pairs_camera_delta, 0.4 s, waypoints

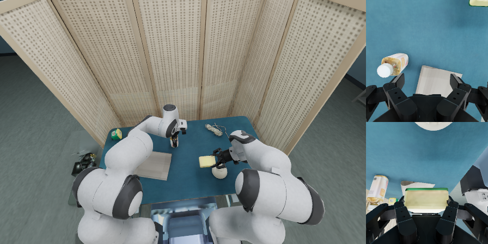R 198 272 995, -77 43 48, 6 79 -61, 58. L -54 132 1014, 5 64 76, 8 76 -64, 85. Camera 1123, -3 -64 -77

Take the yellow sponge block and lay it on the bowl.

R: position x=+101 y=+33 z=+39 rotation rx=-2.4 ry=-1.1 rz=-1.1 grip=-40 | L: position x=-20 y=-65 z=+66 rotation rx=+0.3 ry=-1.8 rz=+0.3 grip=-1
